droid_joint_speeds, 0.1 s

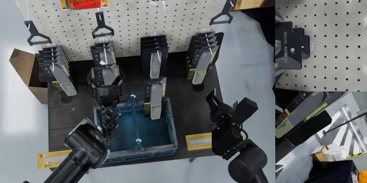R joints 6 -24 8 -119 -61 21 -53, 507 -285 294, 85 -25 -46, -43 -84 -33, 90. L joints -30 29 -50 -97 44 7 47, 617 115 369, 100 0 -9, 1 -100 2, 78. Camera 137 57 1412, 35 -4 -94, -10 -99 0

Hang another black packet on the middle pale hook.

[0.00, 0.00, 0.00, 0.00, 0.00, 0.00, 0.00, 0.15, -0.06, -0.09, 0.00, 0.23, -0.03, -0.07, -0.10, 0.37]
